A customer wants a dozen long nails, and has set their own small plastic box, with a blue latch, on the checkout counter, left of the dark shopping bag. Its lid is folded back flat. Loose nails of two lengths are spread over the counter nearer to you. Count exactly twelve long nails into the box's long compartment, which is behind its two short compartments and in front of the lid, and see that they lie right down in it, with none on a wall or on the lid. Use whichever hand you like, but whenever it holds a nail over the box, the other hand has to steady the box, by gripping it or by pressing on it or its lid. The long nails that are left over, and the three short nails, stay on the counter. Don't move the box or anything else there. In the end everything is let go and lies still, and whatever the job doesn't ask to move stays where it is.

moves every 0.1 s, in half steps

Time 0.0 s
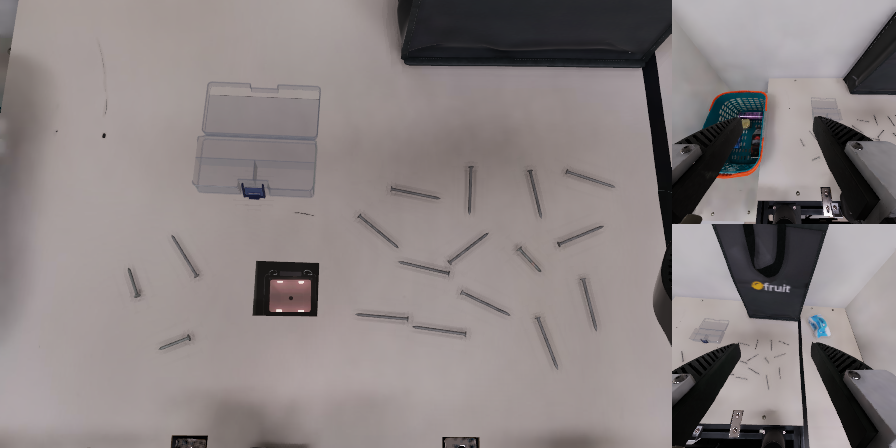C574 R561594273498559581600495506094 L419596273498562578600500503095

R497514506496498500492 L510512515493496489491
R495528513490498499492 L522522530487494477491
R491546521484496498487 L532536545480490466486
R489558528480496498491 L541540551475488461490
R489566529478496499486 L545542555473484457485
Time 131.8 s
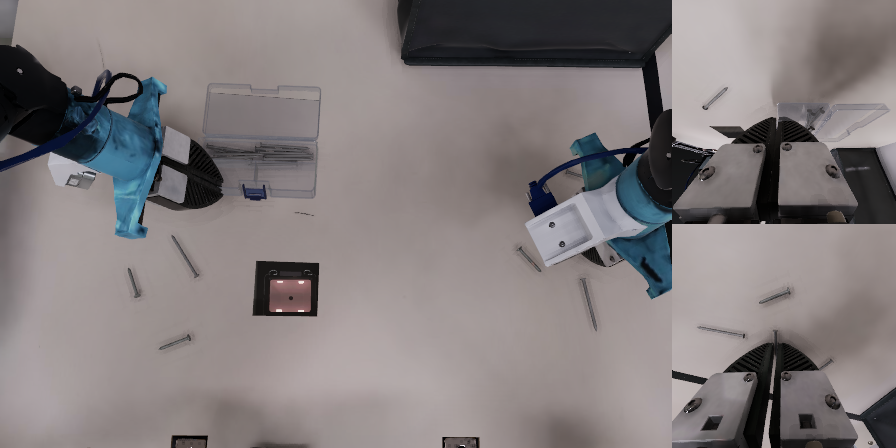C574 R567676290498600497463502593003 L464669307553584494503504600002

R498506504
R498504502
R500504502
R500504502
R498490502
R498478502
R485464506500504504498
R469452510501506508498
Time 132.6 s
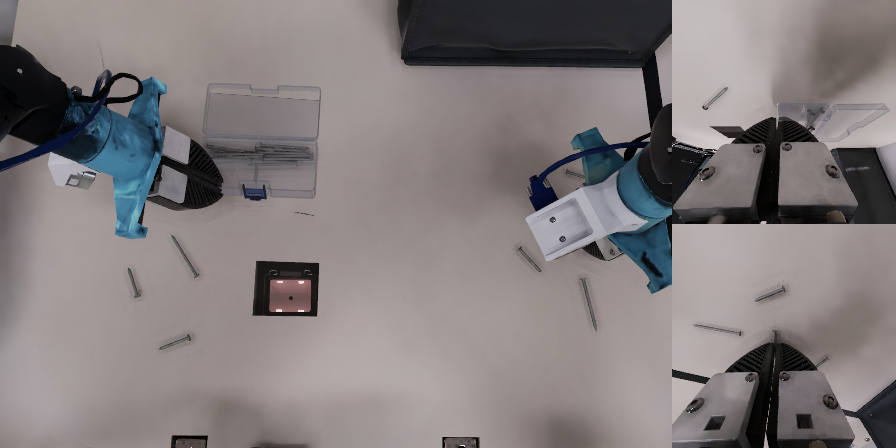C574 R567674292498600498464502593002 L464669307553584494503504600002

R445450515501508512498
R426454519504510514498
R414460521504512516498
R410464521504514516498
R410468521502514516498
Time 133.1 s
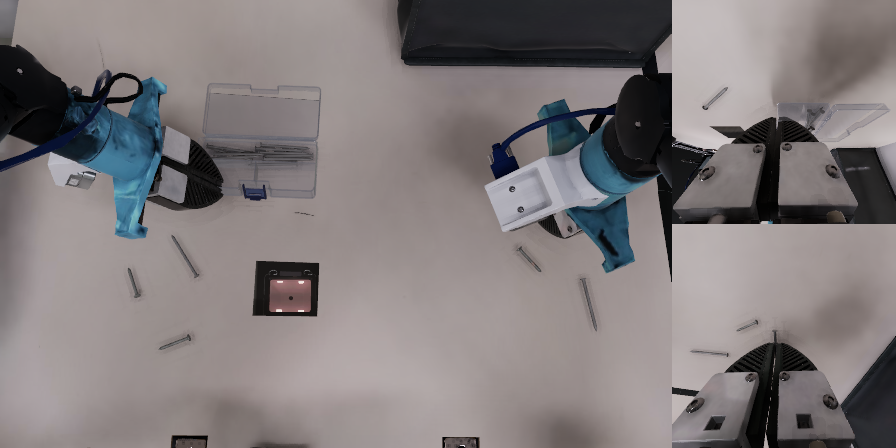C574 R553669297491600501469496595002 L464669307553584494503504600002

R410470521500514516498
R412470521500512518498
R412470521500512518498
R412468521500512516498
R410468521500512516498
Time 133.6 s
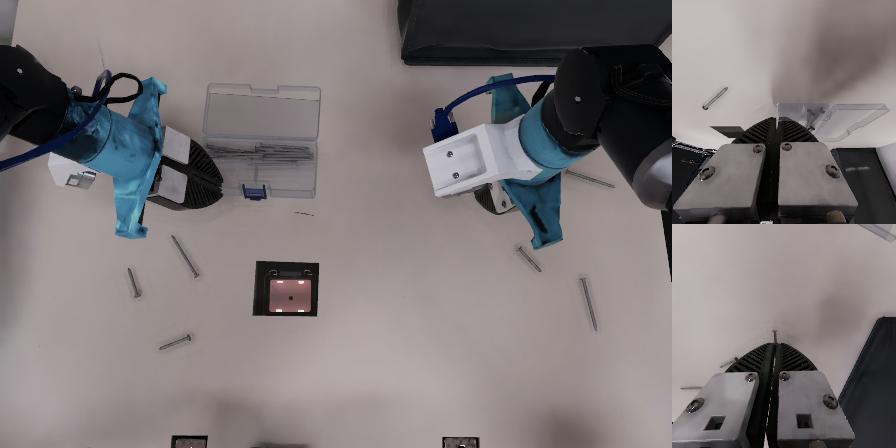C574 R536667303482598504477492597002 L464669307553584494503504600002

R410468521500512516498
R412468521500512518498
R412466521500512518498
R412466521500512518498
R410464521500512518498
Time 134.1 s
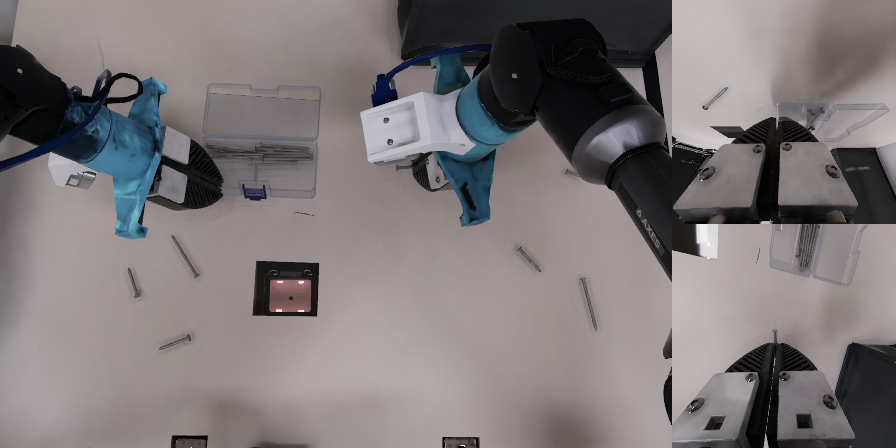C574 R519665309473596506486490598002 L464669307553584494503504600002

R410464521500512518498
R410464521500512518499
R410464519498510518499
R409466515498510518499
R409468511498510518499
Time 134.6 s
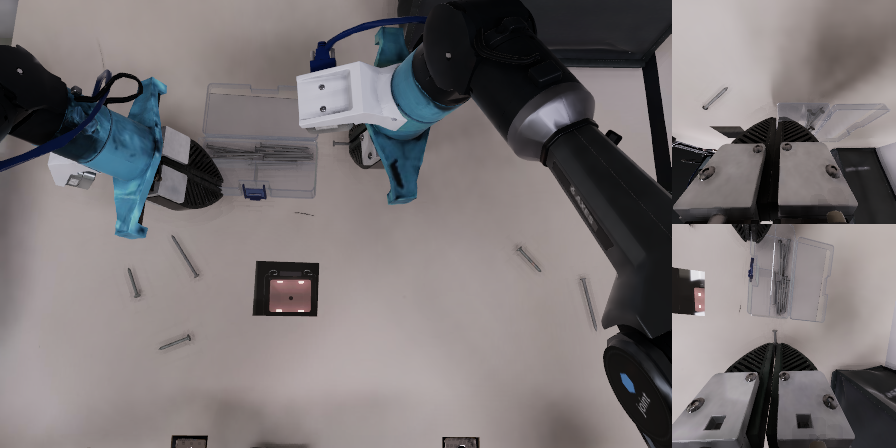C574 R502663314465593508494489599002 L464669307553584494503504600002

R408472503498510518499
R405474499500510518499
R403474498500512518499
R405472499502510518499
R432472500502508516499
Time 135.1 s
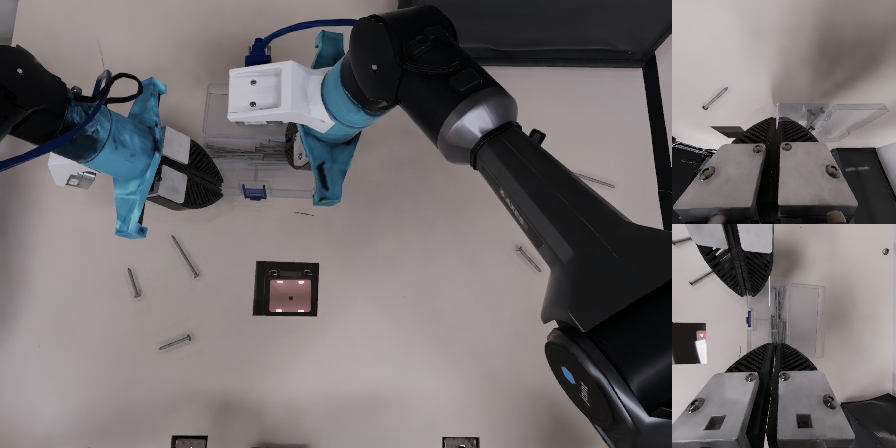C574 R485664314458590509501490600002 L464669307553584494503504600002

R441472499502506514499
R448470500502506514499
R448470500502506514499
R458470499501506512499
R462470499501504510499
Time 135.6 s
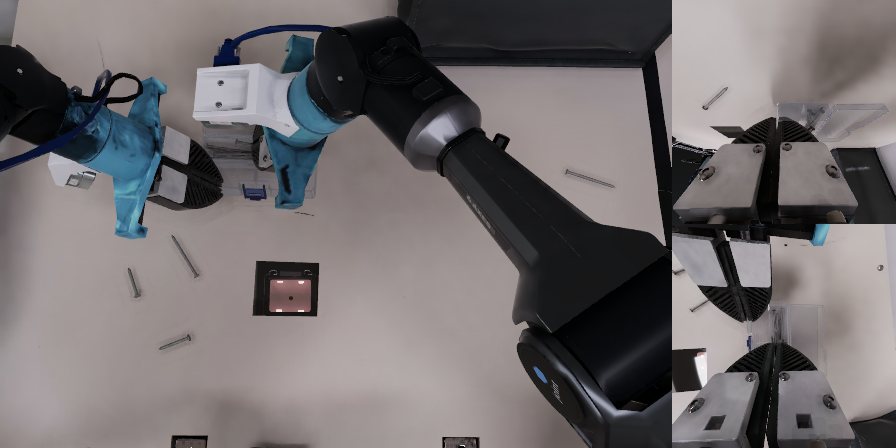C574 R476664314454588511505491599002 L464669307553584494503504600002

R466470498501504510499
R470468500503502510499
R470468500503502510499
R476468499503502508499
R476468499501502508499
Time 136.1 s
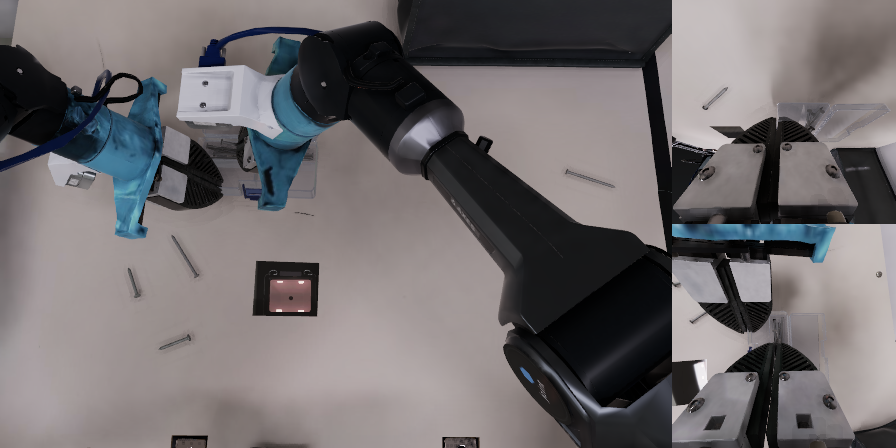C574 R472665314453587511507491599002 L464669307553584494503504600002

R476468499501502510499
R476470499501502510499
R480470498501502508499
R484468498503502506499
R486468500503500506499
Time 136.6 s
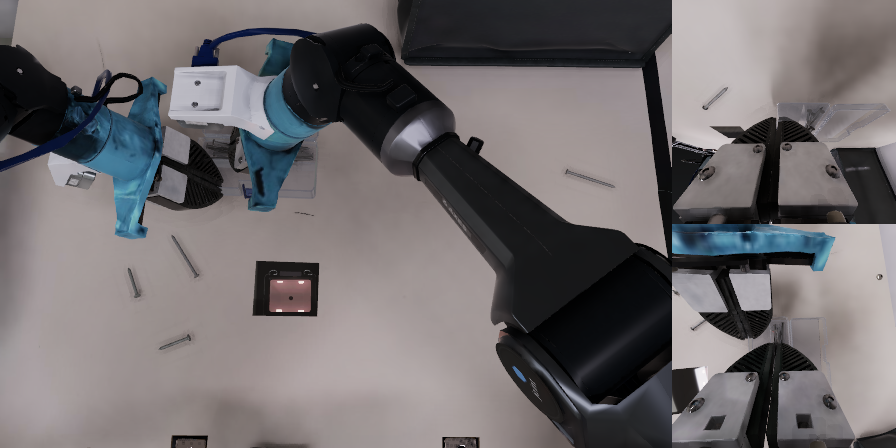C574 R470665314452587511508492599002 L464669307553584494503504600002

R488468499503500506499
R492468501503500506499
R492468499503500506499
R494472499
R494476499
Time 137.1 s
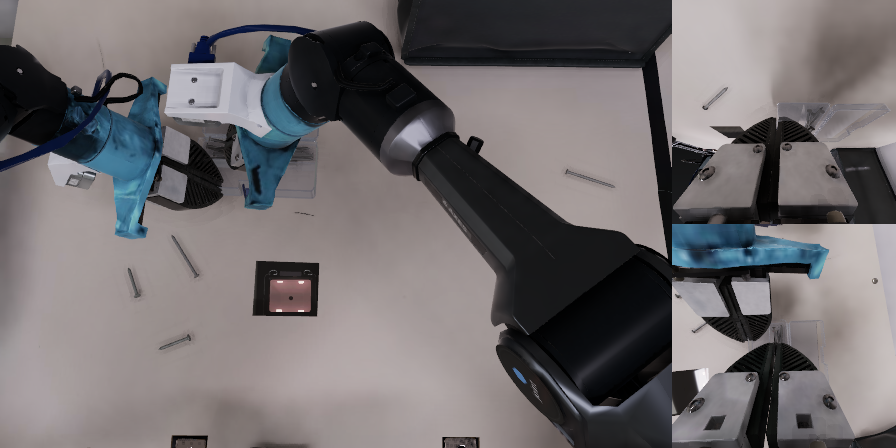C574 R469663314451586513509491599002 L464669307553584494503504600002

R496480498
R498490496
R500498496
R502502496
R502502498
